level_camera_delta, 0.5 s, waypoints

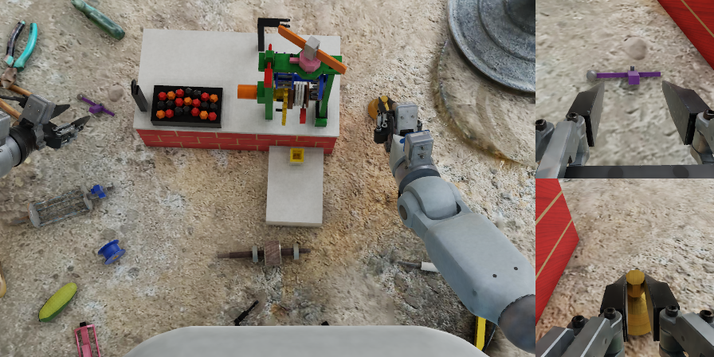R 236 1145 472, -12 51 85, 99 0 14, 14. L -381 1127 437, 38 69 62, 87 -4 -49, 49. Camera 1201, 0 97 26, 100 0 0

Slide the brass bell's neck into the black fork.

R414347534506442503486 L500500500500500500501
